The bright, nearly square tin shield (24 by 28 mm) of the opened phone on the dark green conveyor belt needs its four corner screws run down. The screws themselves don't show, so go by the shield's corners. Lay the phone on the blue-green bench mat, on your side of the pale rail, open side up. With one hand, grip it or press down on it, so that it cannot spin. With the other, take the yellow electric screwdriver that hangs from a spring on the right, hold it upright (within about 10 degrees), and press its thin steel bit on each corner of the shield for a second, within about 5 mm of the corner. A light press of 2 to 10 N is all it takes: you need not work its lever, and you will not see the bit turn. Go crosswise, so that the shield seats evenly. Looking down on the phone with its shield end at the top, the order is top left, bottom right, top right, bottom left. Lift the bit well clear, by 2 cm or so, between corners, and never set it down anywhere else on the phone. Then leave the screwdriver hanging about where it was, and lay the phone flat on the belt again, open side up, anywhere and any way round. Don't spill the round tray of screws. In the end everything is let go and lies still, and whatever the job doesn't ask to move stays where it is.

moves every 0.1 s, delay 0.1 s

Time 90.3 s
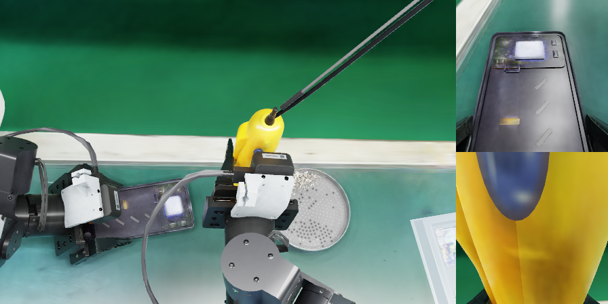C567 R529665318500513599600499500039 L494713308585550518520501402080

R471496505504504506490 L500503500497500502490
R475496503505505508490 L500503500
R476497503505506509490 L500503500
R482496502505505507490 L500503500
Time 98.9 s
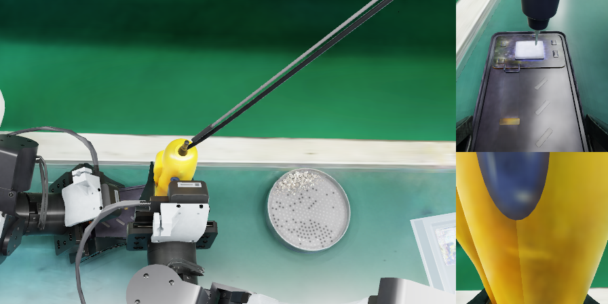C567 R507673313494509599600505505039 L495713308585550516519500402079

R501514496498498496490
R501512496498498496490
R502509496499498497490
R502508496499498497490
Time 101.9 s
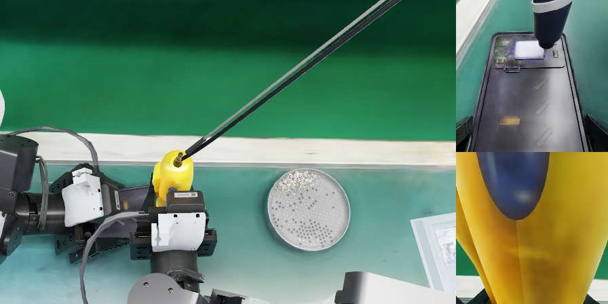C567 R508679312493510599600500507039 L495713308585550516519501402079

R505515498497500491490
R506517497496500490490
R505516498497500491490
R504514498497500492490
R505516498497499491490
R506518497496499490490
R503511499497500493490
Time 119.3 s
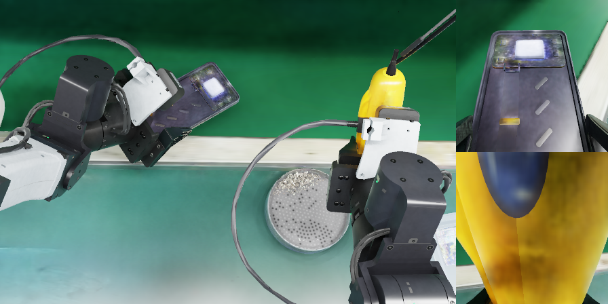C567 R570661319519552583597480490039 L510699346571551548557498418079

R531511503490496497490 L511512544501484501490
R527515504493494498490 L508517542500485501490
R525518504495493498490 L507520541500485501490
R513511506499493499490 L503515530501488501490
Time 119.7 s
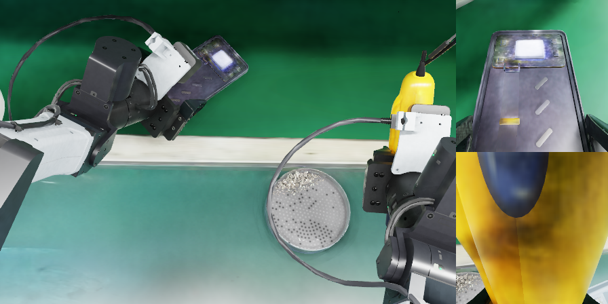C567 R583668319524564573597476489039 L515702358565552555566498425079

R513515507502493499490 L503515525502491501490
R515521508503493499490 L503516523502493501490
R520527508504494500490 L504520527503494501490
R519533507503496500490 L502522522502495501490
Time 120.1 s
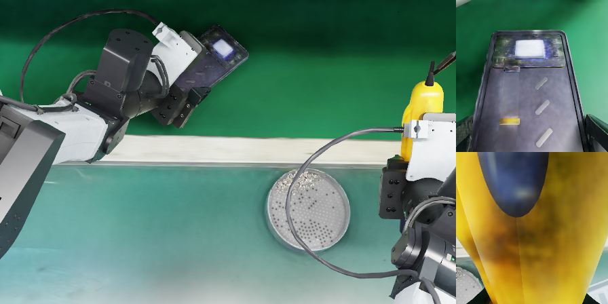C567 R589674318522565572597475492039 L517706365562553558570498428079

R513535508504495500490 L500522516502495501490
R506525508504495499490 L498516511503496501490
R502518508505495499490 L498513510503496500490
R501514508506496499490 L497513510504496500490
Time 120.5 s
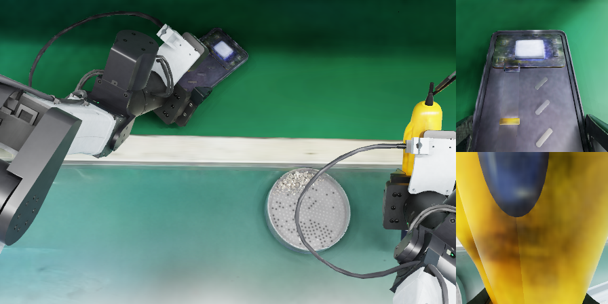C567 R594686318521567571597476494039 L518712367561554558570497429079

R501513508505497499490 L497511509504496500490
R499515505504498500490 L497510508503496500490
R499511504503499500490 L497507508503496501520
R498507504503499501490 L497506508502496501520
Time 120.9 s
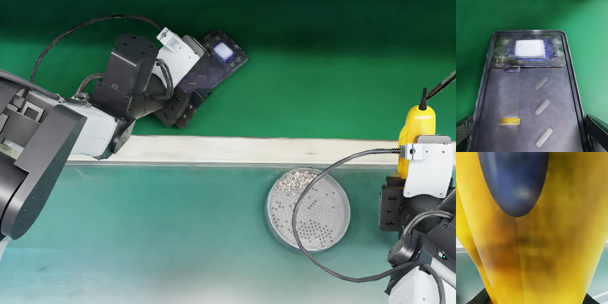C567 R595691320520565573597475495039 L518714368561553558570498429080

R498504503502499501540 L497507507502496501518
R498503503502499501540 L496509505501496501500
R498503503502499501540 L494508503500496502500
R496507500500499503522 L493505503499496502500
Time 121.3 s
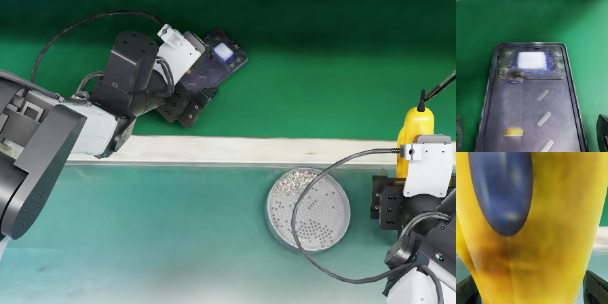C567 R595690321522562575596473495078 L518712369562550560570499429097

R494508495499500505518 L492493500499496502500
R493507492498500505508 L491481498499496502500
R491500486498499504500 L490468495499497502500
R490495482498499504500 L489459494499497502500
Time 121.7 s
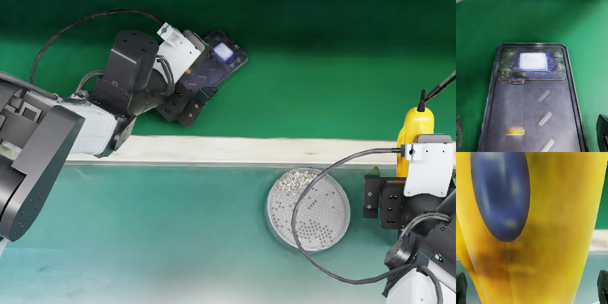C567 R595689321522561576596472495098 L518709369561551560570499429097

R489495480497499504500 L488464492499497502500
R486492476497499505500 L487477490497497503500
R484487473496499506500 L486487490495497504500
R486487477497499505500 L486499491494497505500
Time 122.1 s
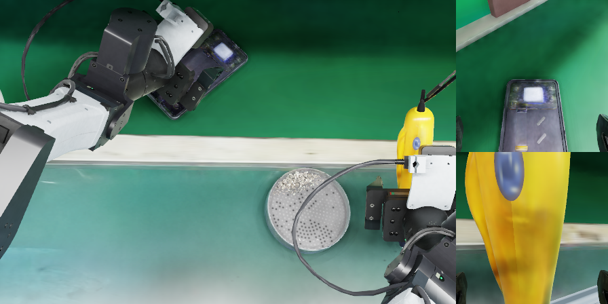C567 R595685315523560577596472493098 L518694368562547562570501429097

R487491484497497505500 L488505493495497504500
R487501488495497507500 L489507496496497504500
R488505490495498507500 L490508497497497503500
R490502493497498506500 L490507497497497503500
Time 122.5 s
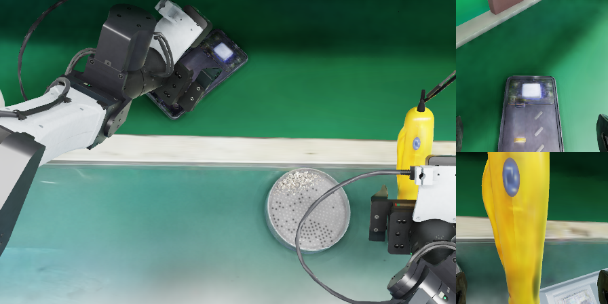C567 R593680310523559577596471493098 L517693367562550561571500429097

R492501496498498504500 L491505498498497503500
R494500497499499504500 L492504498498498502500
R494499498499499503500 L494502499
R495499498499499503500 L497500500
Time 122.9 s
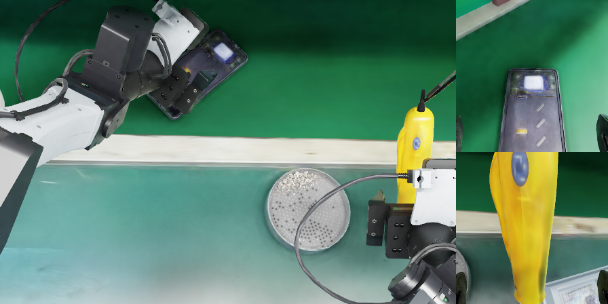C567 R592681309522561576596473494098 L515694366560552561572499430097

R496498499
R497499499
hold
hold
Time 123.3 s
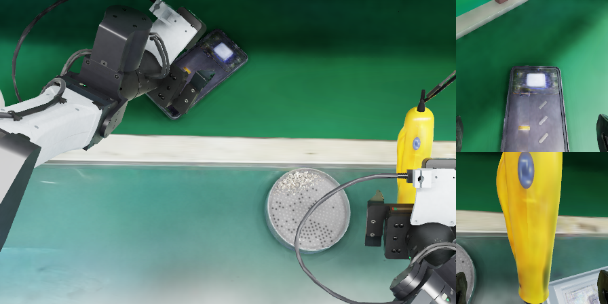C567 R591680309520562576597475495098 L514694366559553561572499431097

hold
hold
hold
hold
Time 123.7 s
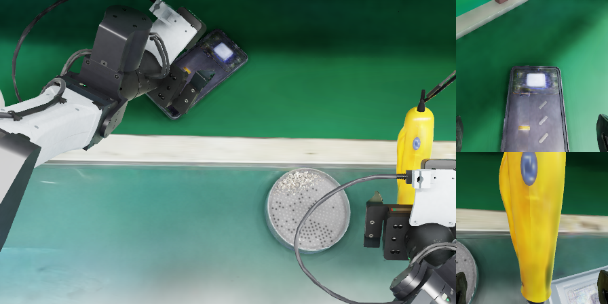C567 R591681309519562576597475496098 L514694366559553561572499431097

hold
hold
hold
hold
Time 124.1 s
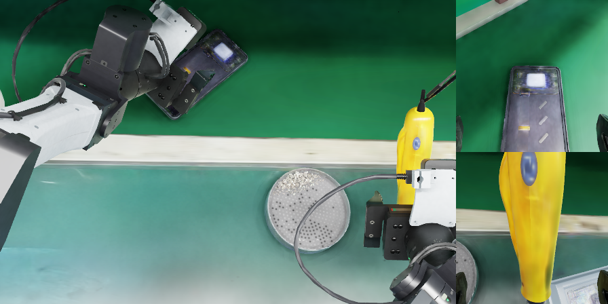C567 R591681309519562576597475496098 L514694366559553561572499431097

hold
hold
hold
hold
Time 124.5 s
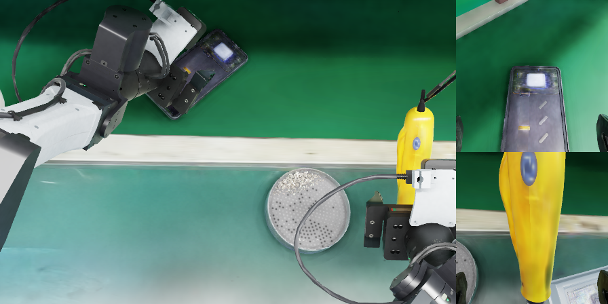C567 R591681309519562576597475496098 L514694366559553561572499431097

hold
hold
hold
hold
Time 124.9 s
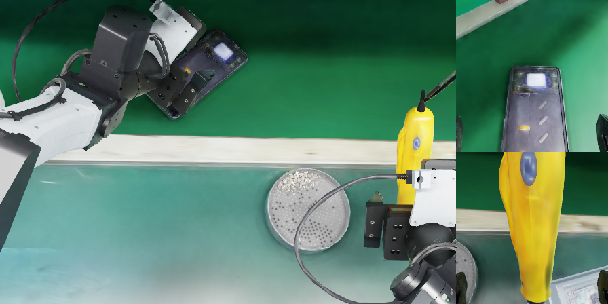C567 R591681309519562576597475496098 L514694366559553561572499431098

done
